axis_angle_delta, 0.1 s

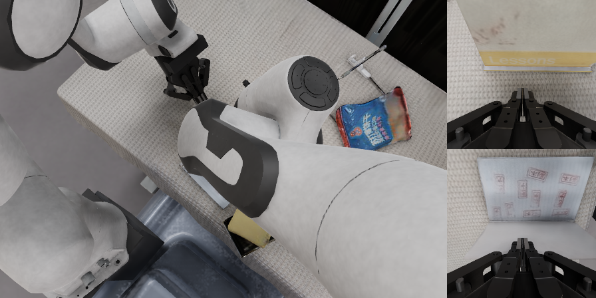R 356 147 139, 4 36 -93, -99 11 0, 2. L 375 263 61, -6 -58 -82, -100 10 1, 1. Camera 107 -23 828, 26 21 -94, 63 -78 0

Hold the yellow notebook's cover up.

right position: 0.5 4.1 0.1; rotation: -0.83 0.56 0.01 1.5; gripper: 0.0
left position: -0.3 2.5 3.0; rotation: -1.00 0.09 -0.05 9.3; gripper: 0.0
